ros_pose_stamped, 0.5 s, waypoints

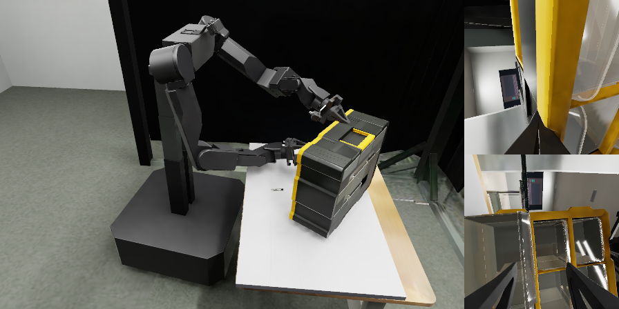R 613 -17 113, 98 3 21, -21 0 98, 56. L 732 -85 309, 86 -39 -34, -31 14 -94, 0. Base. Camera 612 -1217 888, -22 80 -56, 96 27 0
right_pose: {position: {x: 0.6128, y: -0.0174, z: 0.1126}, orientation: {x: 0.438, y: 0.453, z: 0.557, w: 0.542}}
right_gripper: {position: 0.0559}
left_pose: {position: {x: 0.7323, y: -0.0854, z: 0.3089}, orientation: {x: -0.446, y: 0.687, z: -0.483, w: 0.311}}
left_gripper: {position: 0.0000}
base: {forward: 0.0000, left: 0.0000, turn_left: 0.000}

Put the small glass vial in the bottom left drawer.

right_pose: {position: {x: 0.6098, y: -0.0191, z: 0.1164}, orientation: {x: 0.435, y: 0.438, z: 0.566, w: 0.547}}
right_gripper: {position: 0.0894}
left_pose: {position: {x: 0.7255, y: -0.0837, z: 0.2815}, orientation: {x: -0.451, y: 0.702, z: -0.461, w: 0.302}}
base: {forward: 0.0000, left: -0.0001, turn_left: 0.000}
